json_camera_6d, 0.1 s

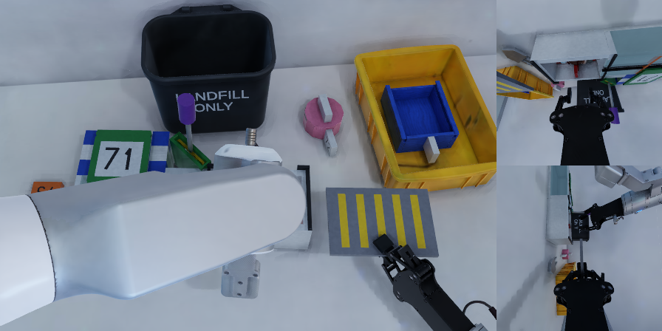R 171 104 681, -56 -71 42, 0 -51 -86, 6. L 6 12 718, 3 -7 100, -100 -9 3, 39. Camera 744, 0 -51 -86
{"right": {"position": [0.171, 0.104, 0.681], "rotation": [-0.826, 0.485, -0.287, 0.003, -0.505, -0.863], "gripper": 0.006}, "left": {"position": [0.006, 0.012, 0.718], "rotation": [-0.084, 0.994, 0.068, -0.996, -0.086, 0.028], "gripper": 0.039}}

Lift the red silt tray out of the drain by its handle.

{"right": {"position": [0.172, 0.104, 0.681], "rotation": [-0.826, 0.485, -0.287, 0.003, -0.505, -0.863], "gripper": 0.000}, "left": {"position": [0.012, 0.019, 0.728], "rotation": [-0.056, 0.996, 0.067, -0.998, -0.058, 0.023], "gripper": 0.040}}
